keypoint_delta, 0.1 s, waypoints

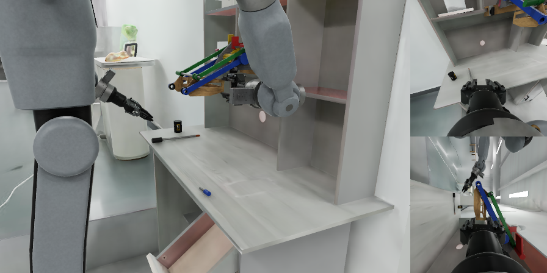R 55 125 994, -41 2 91, 2 -100 3, 41. L -224 285 1243, 79 57 23, 18 14 -97, 34. Camera 410, 0 28 96, 100 0 0

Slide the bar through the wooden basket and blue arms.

R500500500500459501499541499 L498514505496509504486512512
